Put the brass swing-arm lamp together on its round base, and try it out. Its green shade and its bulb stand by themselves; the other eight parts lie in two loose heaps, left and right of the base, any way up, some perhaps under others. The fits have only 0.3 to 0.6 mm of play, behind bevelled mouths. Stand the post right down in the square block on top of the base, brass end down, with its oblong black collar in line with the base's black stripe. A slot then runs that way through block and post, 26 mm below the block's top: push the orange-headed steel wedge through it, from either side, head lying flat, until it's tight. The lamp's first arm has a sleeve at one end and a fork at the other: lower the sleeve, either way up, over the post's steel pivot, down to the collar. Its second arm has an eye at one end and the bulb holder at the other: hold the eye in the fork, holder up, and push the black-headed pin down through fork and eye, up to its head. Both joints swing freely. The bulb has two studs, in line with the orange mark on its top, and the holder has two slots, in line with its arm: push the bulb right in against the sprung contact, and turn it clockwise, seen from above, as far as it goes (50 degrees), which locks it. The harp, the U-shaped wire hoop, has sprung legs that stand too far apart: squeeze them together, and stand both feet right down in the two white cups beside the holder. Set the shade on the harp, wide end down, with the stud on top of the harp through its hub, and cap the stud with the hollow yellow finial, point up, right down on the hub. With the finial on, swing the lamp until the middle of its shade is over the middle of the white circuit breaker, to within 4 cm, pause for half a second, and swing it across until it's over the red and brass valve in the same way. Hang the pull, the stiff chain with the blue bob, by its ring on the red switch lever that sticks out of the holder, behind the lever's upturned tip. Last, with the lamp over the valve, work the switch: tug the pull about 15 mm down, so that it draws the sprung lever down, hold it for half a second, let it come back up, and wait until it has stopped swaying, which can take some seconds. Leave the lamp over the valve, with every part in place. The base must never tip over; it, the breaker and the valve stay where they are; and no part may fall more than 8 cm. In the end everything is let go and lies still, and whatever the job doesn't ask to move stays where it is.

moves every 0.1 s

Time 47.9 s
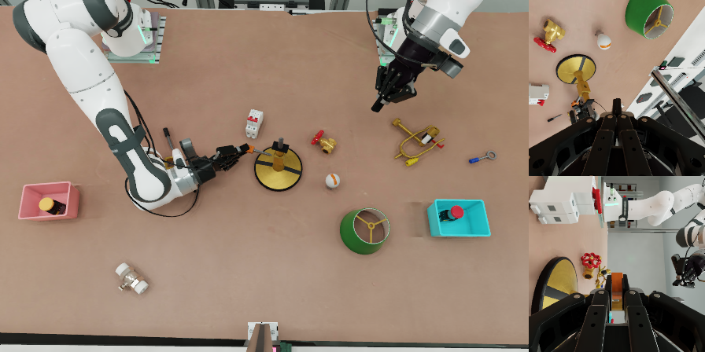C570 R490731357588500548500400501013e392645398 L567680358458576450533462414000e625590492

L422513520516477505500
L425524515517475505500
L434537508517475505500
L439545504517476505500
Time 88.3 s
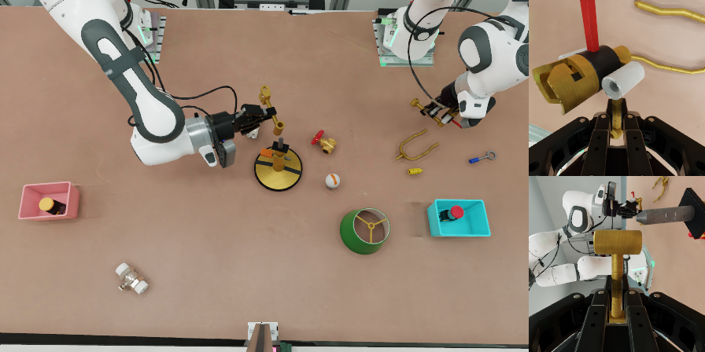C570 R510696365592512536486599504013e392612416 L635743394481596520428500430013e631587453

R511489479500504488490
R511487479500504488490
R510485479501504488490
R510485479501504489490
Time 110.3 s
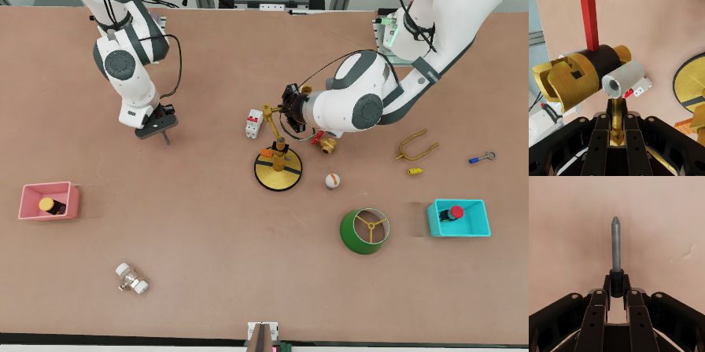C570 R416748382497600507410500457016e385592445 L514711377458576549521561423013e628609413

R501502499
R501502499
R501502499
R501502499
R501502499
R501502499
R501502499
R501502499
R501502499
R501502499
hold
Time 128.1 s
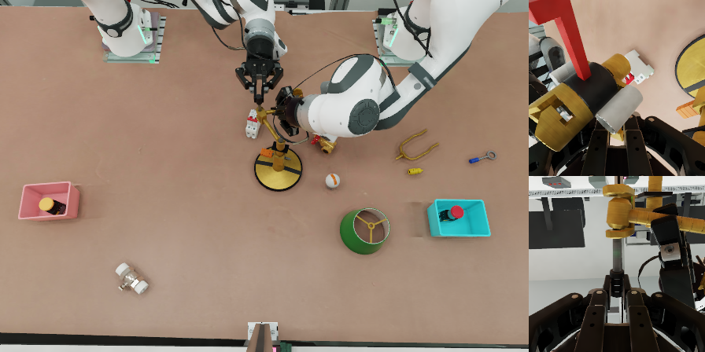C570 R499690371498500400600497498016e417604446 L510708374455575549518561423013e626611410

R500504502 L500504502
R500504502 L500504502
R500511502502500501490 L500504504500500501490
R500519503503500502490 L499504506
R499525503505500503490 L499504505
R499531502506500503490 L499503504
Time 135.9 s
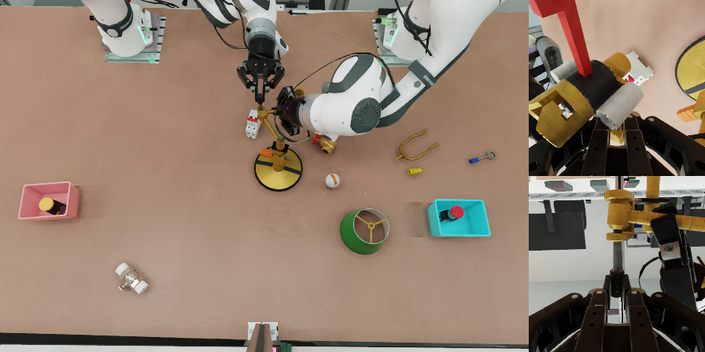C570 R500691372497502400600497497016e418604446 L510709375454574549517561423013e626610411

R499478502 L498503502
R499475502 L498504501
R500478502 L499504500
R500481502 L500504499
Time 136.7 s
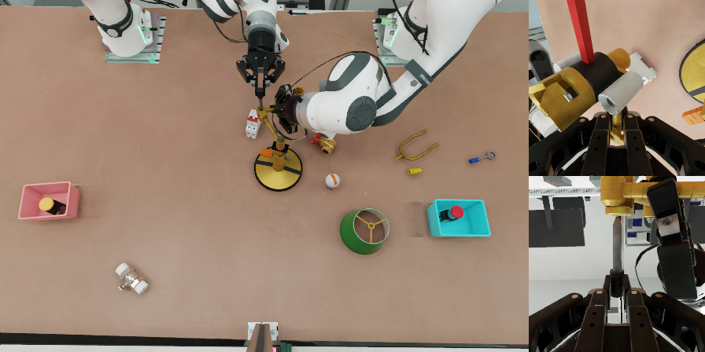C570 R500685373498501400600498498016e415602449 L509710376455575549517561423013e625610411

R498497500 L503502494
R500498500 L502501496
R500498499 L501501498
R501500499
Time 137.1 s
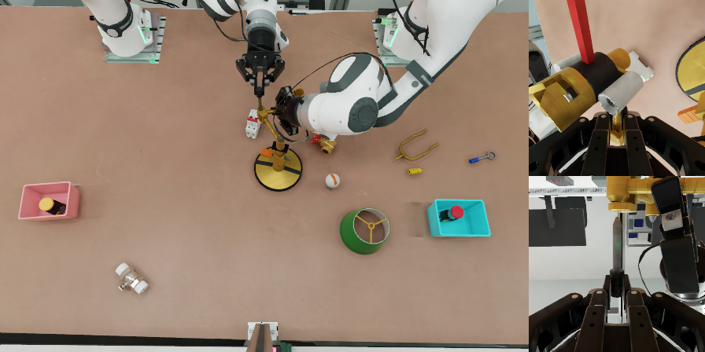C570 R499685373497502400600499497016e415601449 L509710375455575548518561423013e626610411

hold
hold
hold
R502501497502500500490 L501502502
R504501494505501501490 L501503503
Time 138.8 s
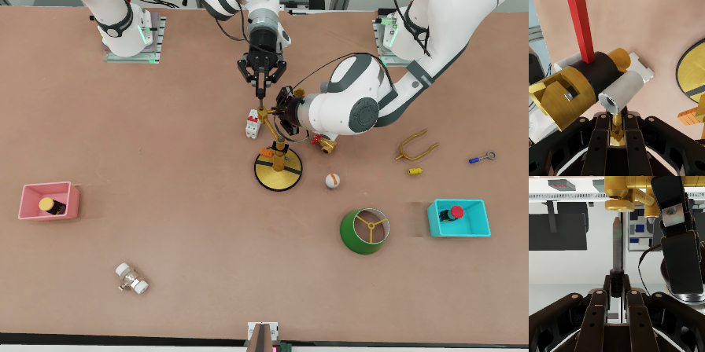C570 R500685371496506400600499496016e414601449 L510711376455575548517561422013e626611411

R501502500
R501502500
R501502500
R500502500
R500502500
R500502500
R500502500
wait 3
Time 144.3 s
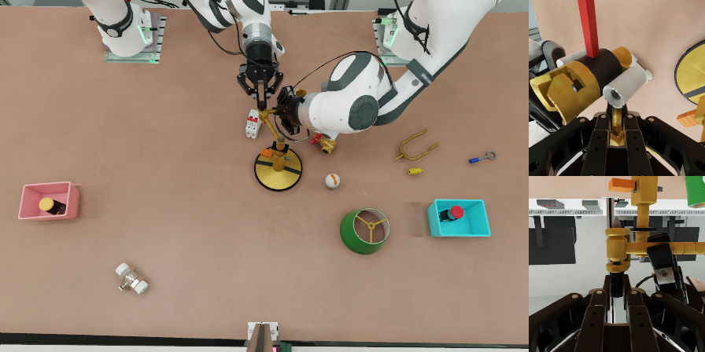C570 R501700372506511401600499505016e417604445 L511712376455576548518560422013e626610412

R497511495505504504490 L496502506505500502490
R498511497503510505490 L494503503503500504490
R499511500501514506490 L493503501501500505490
R498511502497515504490 L494503499500500504490
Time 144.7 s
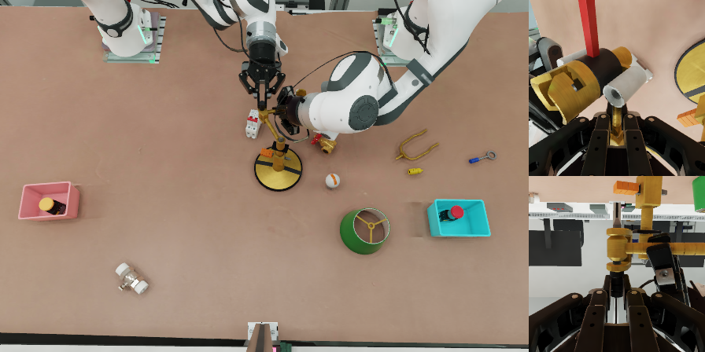C570 R501700372498514401600501498016e418605445 L510712376455576547517559421013e626610412

R498511505495515502490 L495503497498499503490
R495511505496511500490 L498502497499499500490
R493511505497508498490 L501501496499498498490
R491511503500502497490 L502500498501498497490
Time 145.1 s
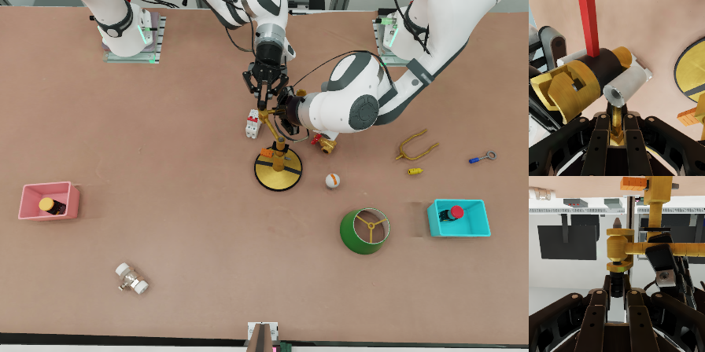C570 R501700372488510401599501488016e423610443 L510712376455576547516559421013e626610412

R490511500502498496490 L504500501502498495490
R492511500503493498490 L501500501503498497490
R495511499503489500490 L498501501503499500490
R495511499503489501490 L498501501
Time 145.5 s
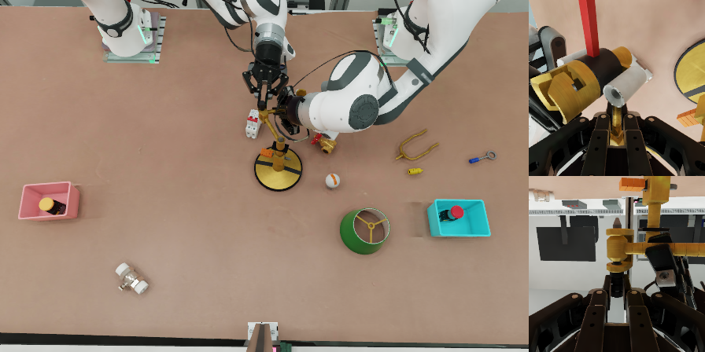C570 R501700372490511401599500490016e423609444 L511712376455576547517559421013e626610412

R495511500502490501490 L498501501
R495510500502492500490 L498501501
R495510500501494500490 L498501501
R495510500501494500490 L498501501
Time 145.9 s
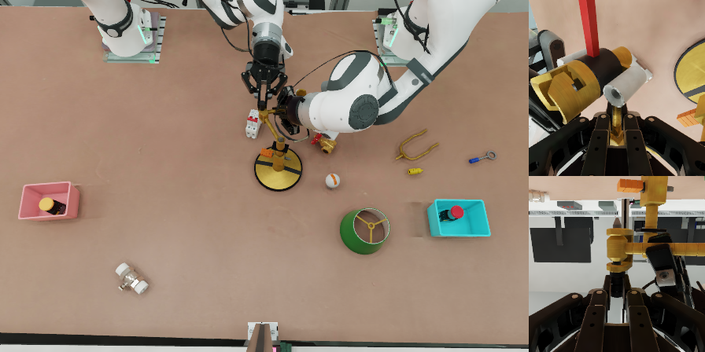C570 R501700372492512401600501492016e421608444 L511712376455576547517559421013e626610412

R495510500501494500490 L498501501
R495510500501494500490 L498501501
R495510500501494500490 L498501501
R495510500501494500490 L498501501
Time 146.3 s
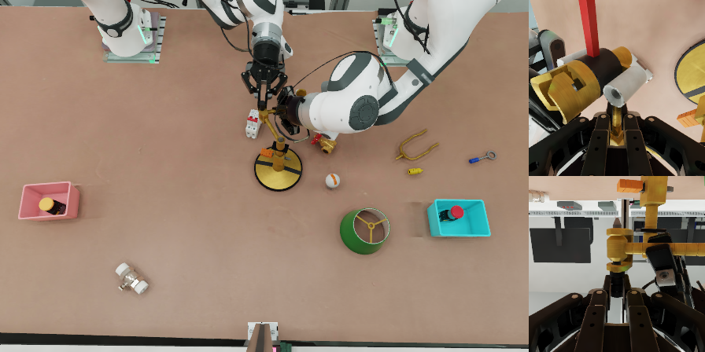C570 R501700372493512401600501493016e421608444 L511712376455575548517560422013e626610412

R495510500501495500490 L498501501
R495510500501495500490 L498501501
R495510500501495500490 L498501501
R495510500501495500490 L498501501
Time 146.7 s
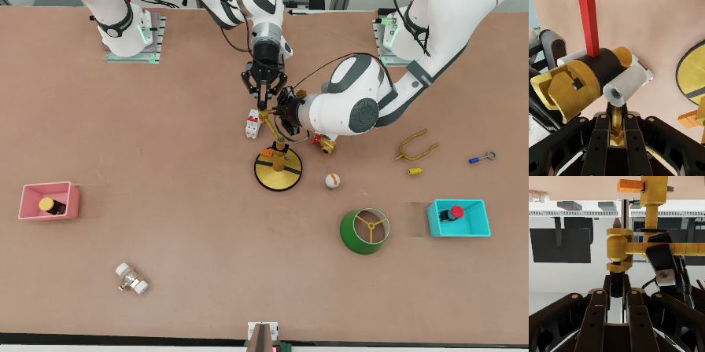C570 R501700372493512401600501493016e421608444 L510712376455575549517561422013e626610411

R495510500501495500490 L498501500
R495510500501495500490
R497505500500497500490 L499502501
R500500500500500500490 L500503502
L500503502
L500503502
R500500500500500500514 L500503502500500500514
R500500500500500500513 L500503502500500500513
R500500500500500500513 L500504502500500500513
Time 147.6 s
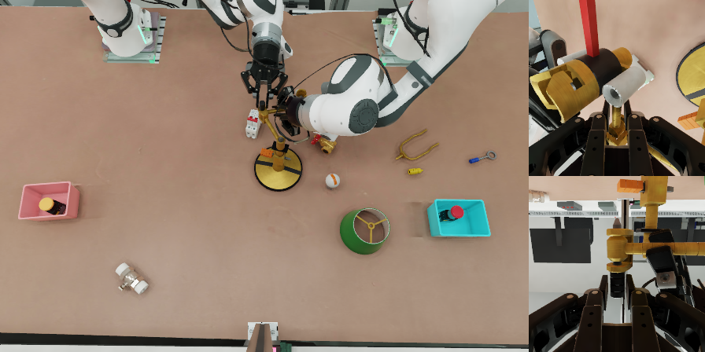C570 R501700372493512401600501493026e421608444 L511712376455574549517562423023e626611411

R500500500500500500506 L499502501
hold
L498496499
L498495498
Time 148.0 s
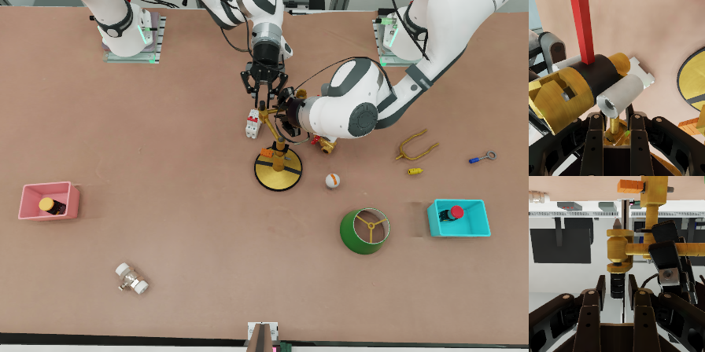C570 R501700372492512401600501492029e421608444 L511714377455574550517563424026e626611410

L498495498
L499496498
L500497499
L502498499
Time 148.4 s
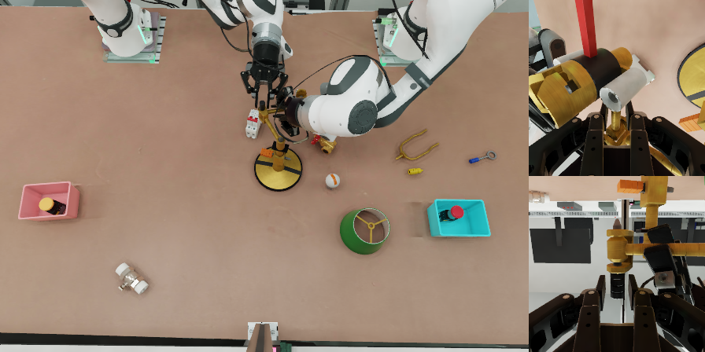C570 R501700372493512401600501493029e421608444 L510713377454574549517562423026e626611411

L502499499
hold
L502501501
L502502501
R500499507 L505496497
R500498514 L509490494
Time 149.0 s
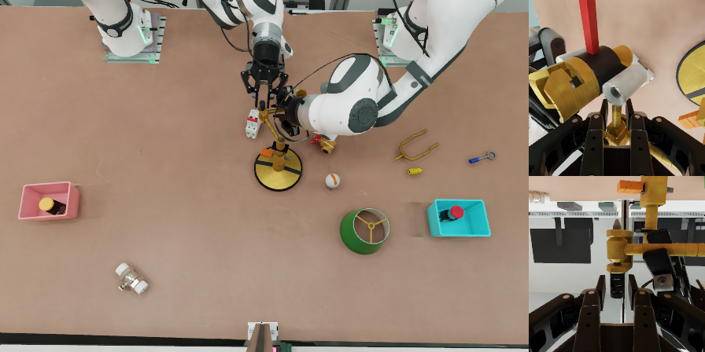C570 R501700373492512401600501493029e421608445 L510712376455575548517561423026e626610411

R500496526 L515477487499501500500
R499494536 L522465480
R480493543 L531447471496506503507
R460494547 L537434466494509505507
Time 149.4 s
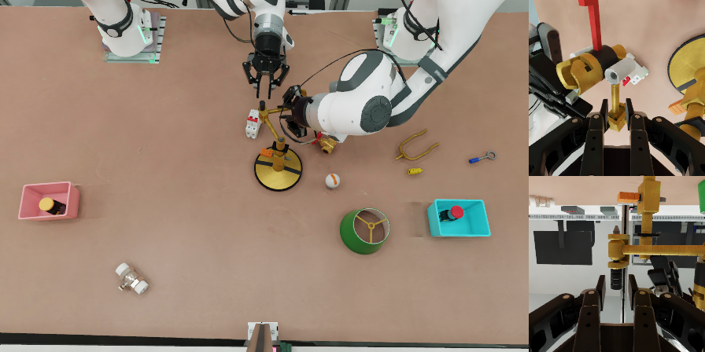C570 R500702384491515401600502491029e421606448 L517701369456576547513558419032e629607415

R436497535 L544430460491513507514
R418497522497498499500 L549432457488515508508
R409496506496498499500 L554444452485519510515
R406496497497497499500 L559455448483523510508
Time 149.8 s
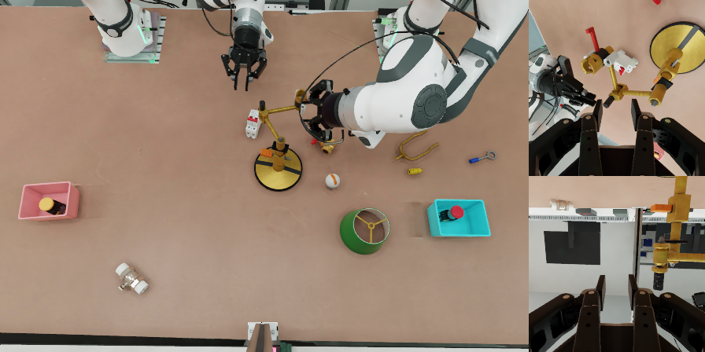C570 R482704389490513401600502491029e416601452 L530683357456578543497547412044e633603419

R413497494498497498500 L562477445481527511515
R421497494499497498500 L563494443480529511508
R434495497498497498500 L558522446480530512515e519520477
R445494499498497498500 L552545449481530512508
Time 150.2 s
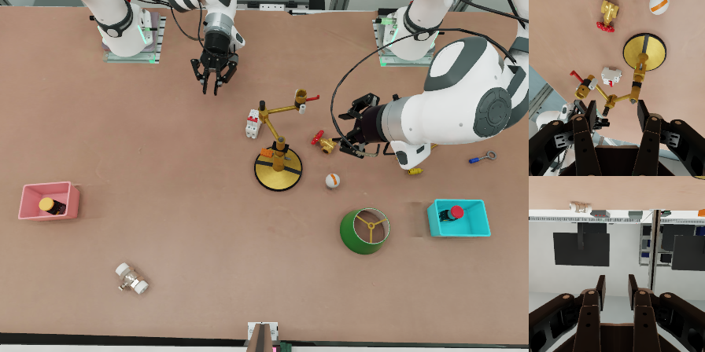C570 R461707387489514402599502490029e407595456 L548680342460584536467524409059e638604418

R456494501498496498500 L540568458484527510507
R463495502498496498500 L529581465487524509500
R474493501498496498500 L517590475490519507500
R483492500498496498500 L511595483492516506500
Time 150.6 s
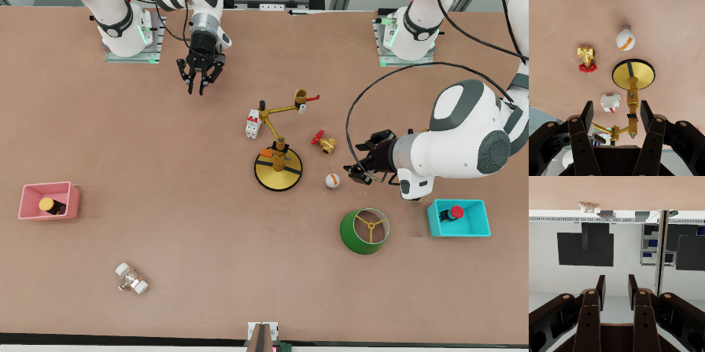C570 R452707388490513401599502490029e403593459 L558702332461586533445508417063e642611410

R490492499498496498500 L506590490494511504500
R494492498498496498500 L502582494496508503500
R495493498498496498500 L499569496497506502500
R495493498498496498500 L498558497497505501500e495524482
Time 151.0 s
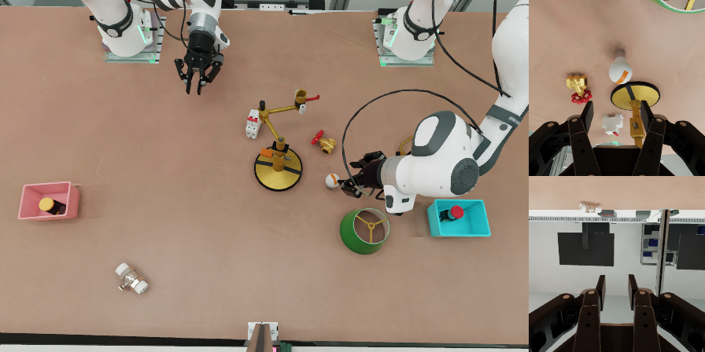C570 R450707388490513401599502490029e402592460 L559725331460586533439502421063e644620403

R496493499499496499500 L497548499498504500500e493519486
R498494499499497499500 L496541501498503499500
R501495500 L494533503
R503497501 L493528504
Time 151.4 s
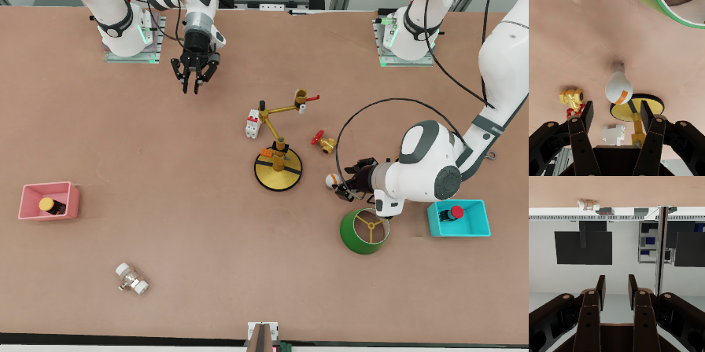C570 R449705388492512401600500492029e400591462 L557735331461586532437501422063e642623400

R503500501 L494524504
R503502501 L496523503
R502503500 L498519502
R501503499 L500515500
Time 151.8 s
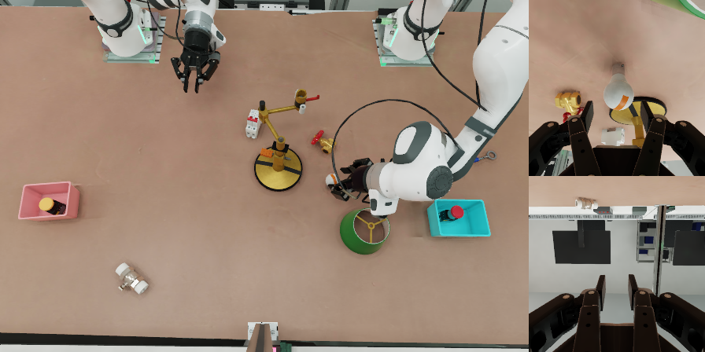C570 R449705388493512401600500493029e399590463 L556739333461586532437501422063e641625400

R501503499 L501513499
R501503499 L501511499
R501503500 L501511499
R502503500 L501511499
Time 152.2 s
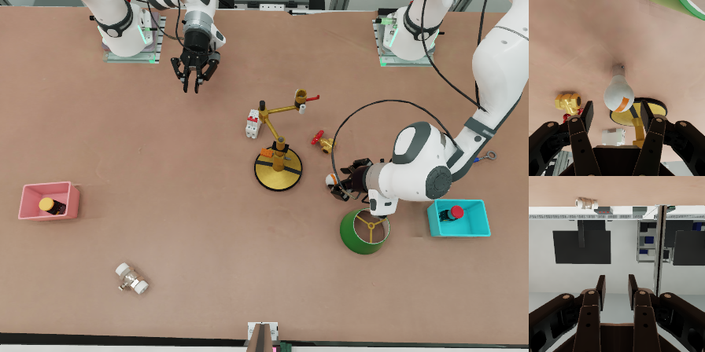C570 R449705388493512401600500493029e399590462 L556740333461586532437501423063e641625399

R502503500 L500510499
R502503500 L499507499
R502503500 L499504499
R502503500
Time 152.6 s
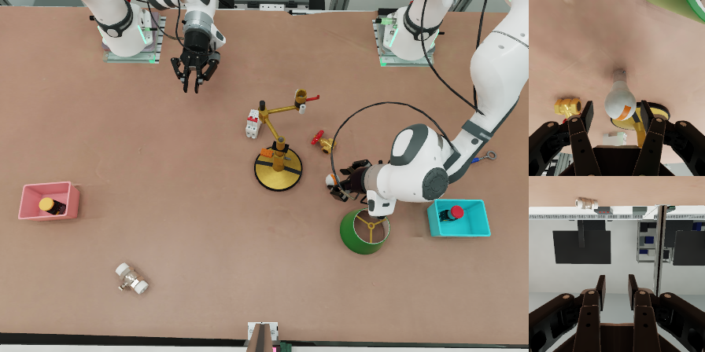C570 R449705388493512401600500493029e399590462 L556742333462586533436501423063e641626398

R502503500 L499498498
R502502500 L500497497
L500497498
L500498500
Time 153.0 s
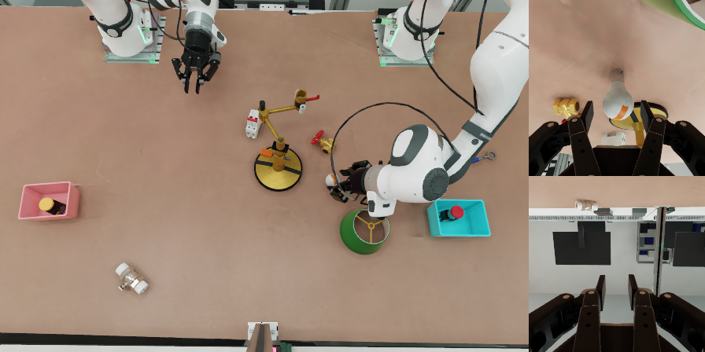C570 R450706388493513401600500493029e400591462 L556742332462587532437500423063e641627398

hold
L500499502
R498498499 L501499502
R498498499 L501499502
R498498499 L501499502
R498499499
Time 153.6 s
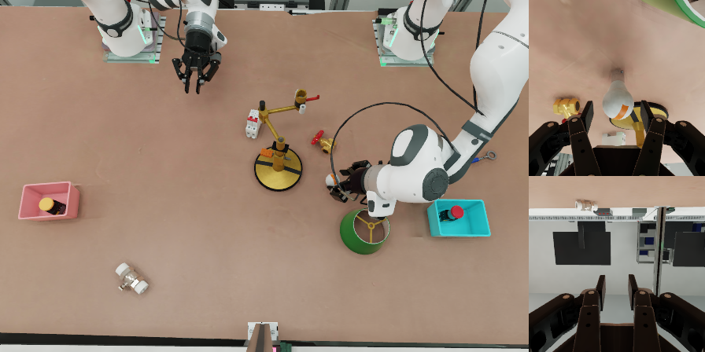C570 R450705388493513401600500493029e400591462 L556742332462587532436501423063e641627398

R498499500
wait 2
L498503501
L495507503
L494510504
L493513505
L494514504
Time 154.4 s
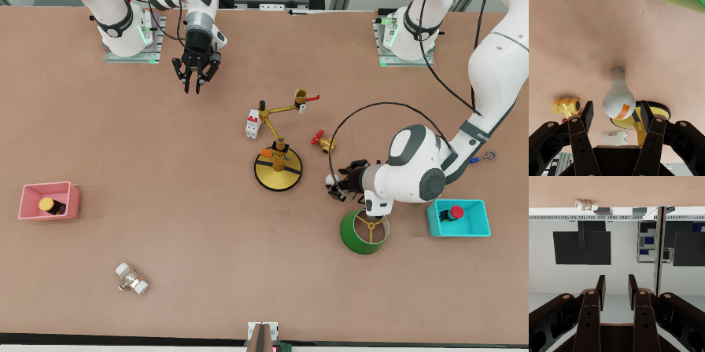C570 R450705388493512401600500493029e400591462 L555743334462586533436501424063e641627398

L495514503
L496512501
L497509500
L498507499
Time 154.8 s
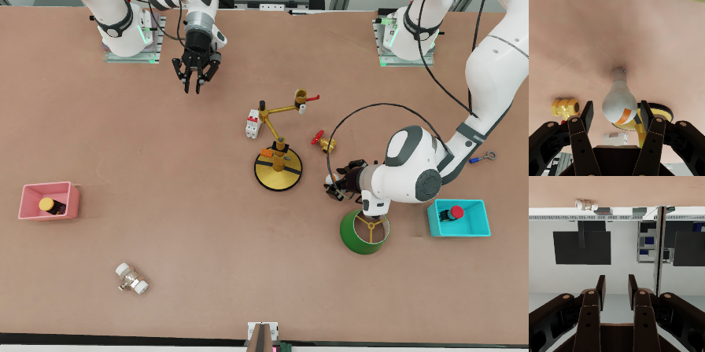C570 R450705388493512401600500493029e400591462 L554745334462586534435501424063e641628397

L499506498
L499506499
L499504501
L500503501
